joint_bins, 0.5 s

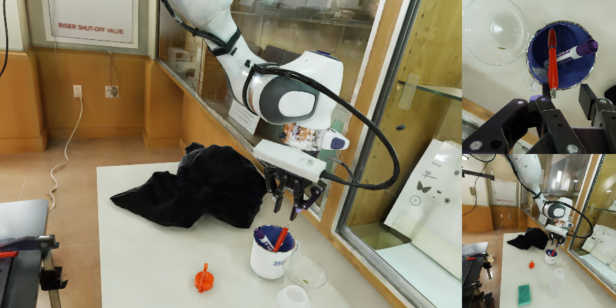R joints 1 43 -2 -93 2 136 -32, 690 -2 153, -1 1 -100, -50 87 1, 36. Camera 284 -464 545, 43 81 -41, 90 -42 12

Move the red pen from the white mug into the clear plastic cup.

128 143 128 141 128 130 128 108
